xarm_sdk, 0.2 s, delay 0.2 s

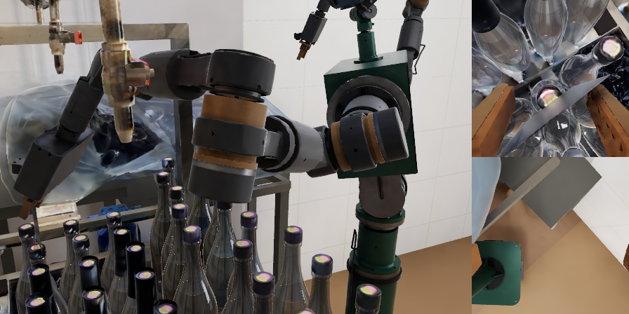R 327 -493 448, 37 3 -93, 2 -100 -2, 72. L 556 601 290, 51 13 -85, 27 -96 1, 36. Base. Head 34 40. Camera -1 1135 606, 32 -89 -31, -94 -34 0
right.set_servo_cartesian([326.5, -492.6, 448.4, -178.8, -21.8, 0.7])
right.set_gripper_position(849)
left.set_servo_cartesian([555.8, 601.2, 290.0, 179.1, -31.5, 16.2])
left.set_gripper_position(429)
base.move(0.0, 0.0, 0.0)
head.move(34.2, 40.0)

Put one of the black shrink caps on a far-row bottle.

right.set_servo_cartesian([326.7, -492.3, 448.4, -178.8, -21.8, 0.7])
left.set_servo_cartesian([556.0, 601.2, 285.5, 179.1, -31.5, 16.2])
left.set_gripper_position(364)
